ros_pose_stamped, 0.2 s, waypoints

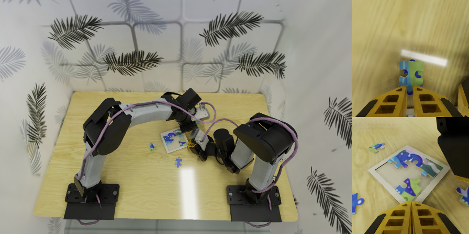R 206 -72 16, 37 80 -47, 91 -42 -1, 0. L 289 -78 41, 14 -38 -91, -94 -33 -1, 6. Camera -123 -16 866, 48 1 -88, 1 -100 0
right_pose: {position: {x: 0.2063, y: -0.0717, z: 0.0155}, orientation: {x: -0.726, y: -0.458, z: -0.430, w: 0.280}}
right_gripper: {position: 0.0000}
left_pose: {position: {x: 0.2889, y: -0.0784, z: 0.0410}, orientation: {x: 0.797, y: -0.567, z: 0.172, w: 0.118}}
left_gripper: {position: 0.0063}

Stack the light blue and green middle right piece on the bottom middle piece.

right_pose: {position: {x: 0.1956, y: -0.0810, z: -0.0017}, orientation: {x: -0.747, y: -0.462, z: -0.394, w: 0.272}}
left_pose: {position: {x: 0.2832, y: -0.0767, z: 0.0214}, orientation: {x: 0.793, y: -0.575, z: 0.156, w: 0.123}}
left_gripper: {position: 0.0024}
